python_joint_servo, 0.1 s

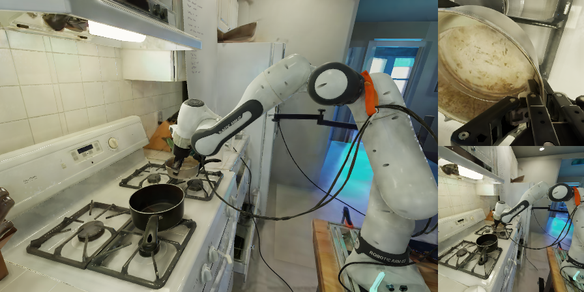R joints -11 28 5 -101 -21 148 0, 740 -105 97, 33 -19 -92, -13 96 -24, 4. Camera 322 636 520, 28 -90 -33, -95 -31 4
arm.servo_j([-0.189, 0.489, 0.081, -1.757, -0.374, 2.591, 0.004])
arm.gripper.move(0.004)

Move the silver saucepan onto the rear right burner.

arm.servo_j([-0.267, 0.617, 0.166, -1.556, -0.309, 2.554, -0.261])
arm.gripper.move(0.000)
